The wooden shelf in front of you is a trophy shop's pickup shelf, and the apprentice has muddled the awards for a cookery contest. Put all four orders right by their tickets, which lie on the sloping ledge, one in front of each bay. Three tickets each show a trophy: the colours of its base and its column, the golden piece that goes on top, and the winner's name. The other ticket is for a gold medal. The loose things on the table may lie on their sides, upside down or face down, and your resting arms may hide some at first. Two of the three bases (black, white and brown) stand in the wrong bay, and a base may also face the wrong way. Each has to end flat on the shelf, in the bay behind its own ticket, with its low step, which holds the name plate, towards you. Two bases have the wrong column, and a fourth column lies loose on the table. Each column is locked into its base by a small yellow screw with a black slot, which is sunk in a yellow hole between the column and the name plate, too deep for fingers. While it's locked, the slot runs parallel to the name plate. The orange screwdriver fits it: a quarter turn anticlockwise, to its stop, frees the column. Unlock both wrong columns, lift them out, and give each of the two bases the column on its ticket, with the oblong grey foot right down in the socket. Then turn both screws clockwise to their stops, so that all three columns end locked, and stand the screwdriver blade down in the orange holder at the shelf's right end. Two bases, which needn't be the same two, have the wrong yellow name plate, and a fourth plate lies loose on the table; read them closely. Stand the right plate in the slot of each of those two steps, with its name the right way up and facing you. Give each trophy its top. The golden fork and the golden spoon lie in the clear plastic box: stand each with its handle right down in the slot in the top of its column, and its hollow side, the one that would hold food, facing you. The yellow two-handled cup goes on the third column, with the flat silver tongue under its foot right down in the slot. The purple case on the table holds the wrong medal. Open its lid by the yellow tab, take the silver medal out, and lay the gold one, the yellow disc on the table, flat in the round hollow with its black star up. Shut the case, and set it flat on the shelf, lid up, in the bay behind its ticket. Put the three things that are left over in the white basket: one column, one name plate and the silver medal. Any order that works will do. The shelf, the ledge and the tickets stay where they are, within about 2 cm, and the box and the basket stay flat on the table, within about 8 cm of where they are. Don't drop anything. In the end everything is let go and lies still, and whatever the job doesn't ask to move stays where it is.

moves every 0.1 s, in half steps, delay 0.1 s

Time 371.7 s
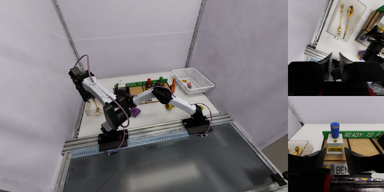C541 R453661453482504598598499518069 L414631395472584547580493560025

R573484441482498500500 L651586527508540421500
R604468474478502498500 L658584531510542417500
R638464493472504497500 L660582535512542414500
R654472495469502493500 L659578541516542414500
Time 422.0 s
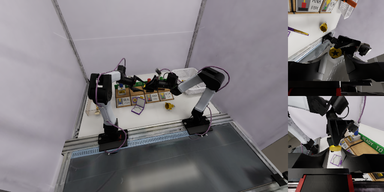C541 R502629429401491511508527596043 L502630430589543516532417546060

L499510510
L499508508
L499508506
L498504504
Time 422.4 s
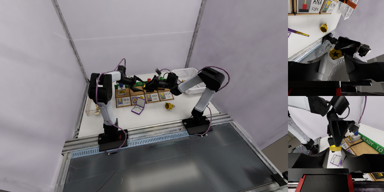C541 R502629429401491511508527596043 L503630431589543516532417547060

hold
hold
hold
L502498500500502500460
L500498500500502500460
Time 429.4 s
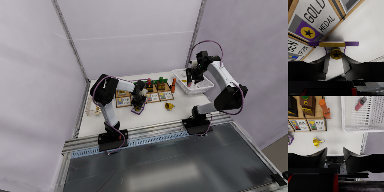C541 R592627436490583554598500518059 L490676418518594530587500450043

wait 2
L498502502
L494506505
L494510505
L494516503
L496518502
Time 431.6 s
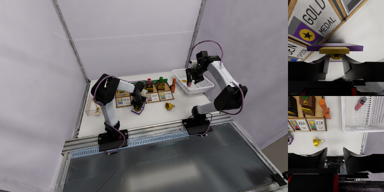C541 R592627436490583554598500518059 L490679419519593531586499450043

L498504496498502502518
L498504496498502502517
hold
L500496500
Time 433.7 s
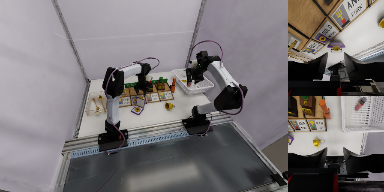C541 R592627437490583555598500518059 L498651432510598517586500449059

L525516528486500505500
L518536516486500505500
L513538513488500505500
L511516509494500501500
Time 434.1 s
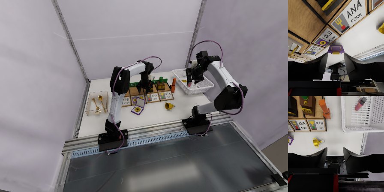C541 R592627437490583555598500518059 L501656437505599510586500449059

L511494507
L509482505
L509478505
L508482501
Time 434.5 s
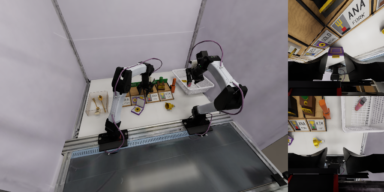C541 R592627437490583555598500518059 L501659437504600507586500449059

L508482501
L506484501
L504488500
L502494498
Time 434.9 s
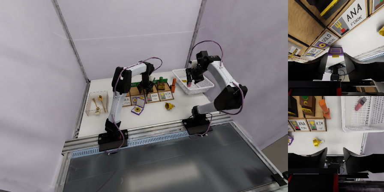C541 R592627437490583555598500518059 L503657438506599509586499449059

L500496496
hold
hold
hold
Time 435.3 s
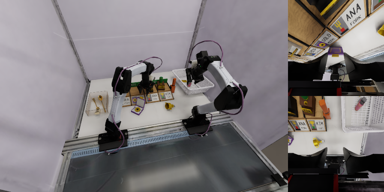C541 R592627437490583555598500518059 L503657438506599508586499449059

hold
L500500500500498500460
L500500500500498500460
L500500500500500500460
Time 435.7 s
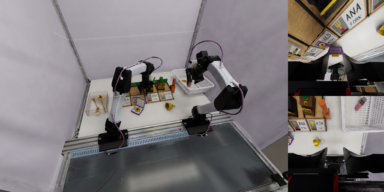C541 R592627437490583555598500518059 L503657438506599508586499449035

L500500500500500500485
L500500500500500500490
hold
hold
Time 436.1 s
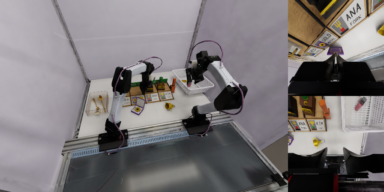C541 R592627437490583555598500518059 L503657438506599508586499449004

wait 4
L502510502
L503520506502500498500
L498532500500500500500
L493546495
L484532479496500500500
L479512472
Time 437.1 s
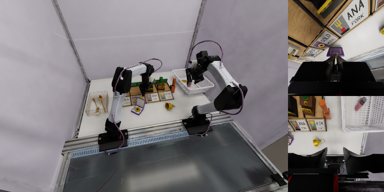C541 R592627437490583555598500518059 L502661437505600506586499449004

L476486462
L473468454508502495500
L473472450510502495500
L471486447508502497500
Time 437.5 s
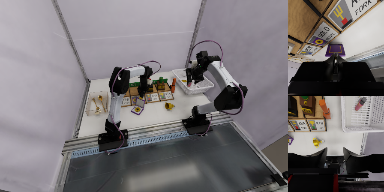C541 R592627437490583555598500518059 L498660430505600505586499449004

L473506448
L473518454
L476528460
L478532464506500497500
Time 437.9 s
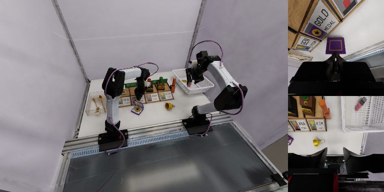C541 R592627437490583555598500518059 L492660422505600505586499449004

L481542470508500497500
L485548473510500497500
L490554479508500497500
L492556485508500497500
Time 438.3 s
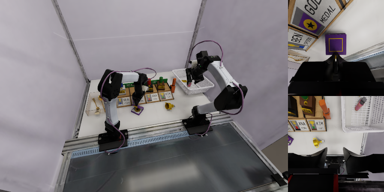C541 R592627437490583555598500518059 L488666415505600505586499449004

L499550494508500497500
L502546498508500497500
L504536502508500497500
L502536502
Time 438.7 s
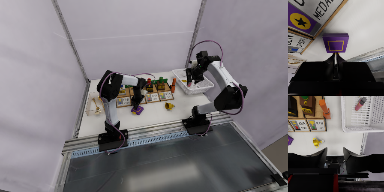C541 R592627437490583555598500518059 L487674412505600505586498449004

L502526500
L502520500
L502512500
L502512498
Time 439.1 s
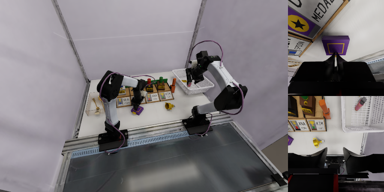C541 R592627437490583555598500518059 L487676413506600507586498449004

L500512496
L500512496
L498510496
L498506498
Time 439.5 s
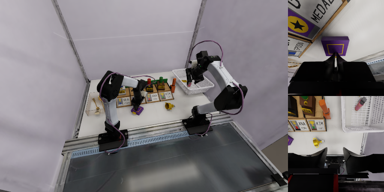C541 R592627437490583555598500518059 L487677413506600508586498449004

L500506498
L500480496500500500540
L500454496500500500540
L507448505513500491540
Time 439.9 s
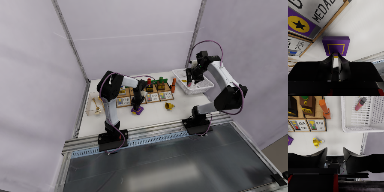C541 R592627437490583555598500518059 L487676413505599509586500449028

L514442517527500483540
L512454515536500478540
L506476503536500478528
L499496494527498483508
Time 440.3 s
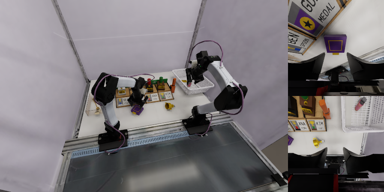C541 R592627437490583555598500518059 L487670413512597519586499449084

L500498498521498486500
L505494510515498490500
L508492515511500493500
L508490517510500495500
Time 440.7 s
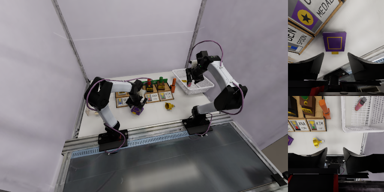C541 R592627437490583555598500518059 L486671410517595526586498449088

L505492514508500497500
L503492510
L503492508
L501492508
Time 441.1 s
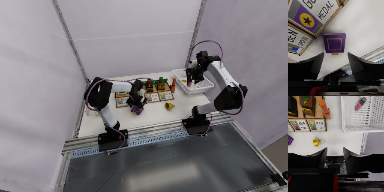C541 R592627437490583555598500518059 L487671411518594528586498449088

L501494506
L500496504
hold
hold
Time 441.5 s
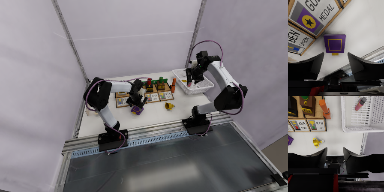C541 R592627437490583555598500518059 L487670412519594529586499449088

hold
L505518514502500498500
L508534525504500496500
L508548525
L506560520498500500500
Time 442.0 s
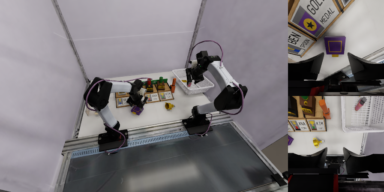C541 R592627437490583555598500518059 L488672414520593532586499449088

L503556512
L503546510496500502500
L501534506
L500522502
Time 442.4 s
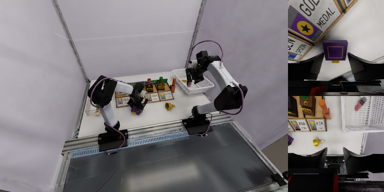C541 R592627437490583555598500518059 L489679415519593531586500449088

L500516500
L498514498
L498514496494502501500
L495514494494502501500
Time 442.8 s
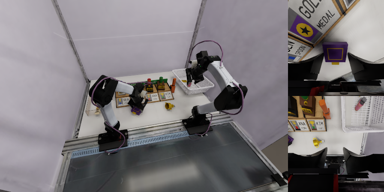C541 R592627437490583555598500518059 L489679416519593532586500449088

L495512494494502501500
L496508496
L498504498
hold
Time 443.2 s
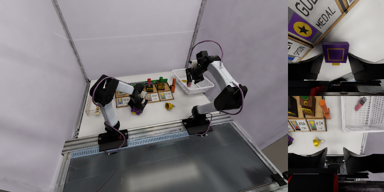C541 R592627437490583555598500518059 L489680416518594530586500449088

hold
hold
hold
L500500500500498500460
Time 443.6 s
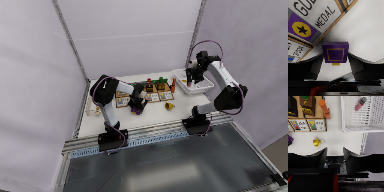C541 R592627437490583555598500518059 L489680415519594529586499449088

L500500500500498500460
L500500500500500500460
L500500500500498500460
L500500500500498500460
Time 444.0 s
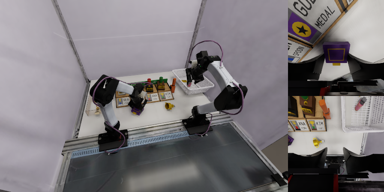C541 R592627437490583555598500518059 L489680415519594529586499448078

L500500500500498500460
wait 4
L495478494498498502490
L491456489494498505490
L487438509496484504490
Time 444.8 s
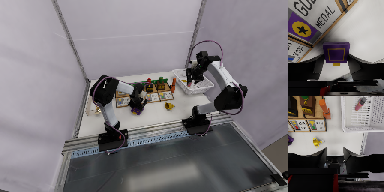C541 R592627437490583555598500518059 L488680415518594529586499449078

L485420530498472502490
L480410584504448500490
L472410621506430499490
L464420644504422502490
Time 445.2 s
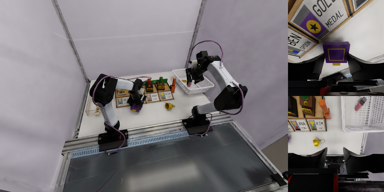C541 R592627437490583555598500518059 L486671423513595529594498466078

L460432647500420504490
L471440637500432504490
L485444630500444504490
L497452617502460504490
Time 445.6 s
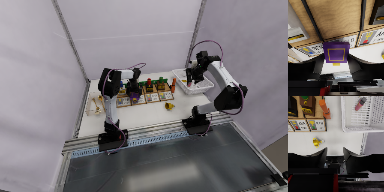C541 R592627437490583555598500518059 L483665444502595532600498499078

L504460604500470504490
L505466588502478504490
L503466576504482502490
L499478556508488501490
